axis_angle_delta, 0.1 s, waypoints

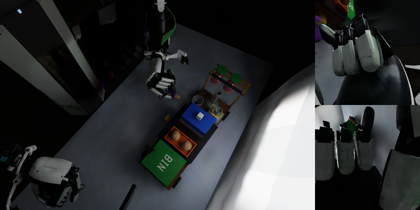R 391 -328 148, 24 -24 -94, -71 -71 0, 46, tips 39 103 69, 40 33 75, 23 74 8, 39 72 -5, 53 72 -17. L 418 175 118, 50 -25 -83, 19 -90 39, 18, tips 31 -95 70, 31 -50 72, 20 -74 9, 32 -73 -5, 47 -73 -20. Camera 578 -108 717, -26 32 -91, 77 63 0

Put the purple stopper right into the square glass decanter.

right position: 0.0 0.0 0.0; rotation: 0.94 0.04 -0.33 0.6; gripper: 4.9; thumb: 0.0 0.0 0.0; index: 0.0 0.1 0.0; middle: 0.0 0.0 0.0; ring: 0.0 0.0 0.0
left position: 0.8 0.1 1.2; rotation: -0.53 0.33 0.78 5.8; gripper: 0.0; thumb: 0.0 0.0 0.0; index: 0.0 0.0 0.0
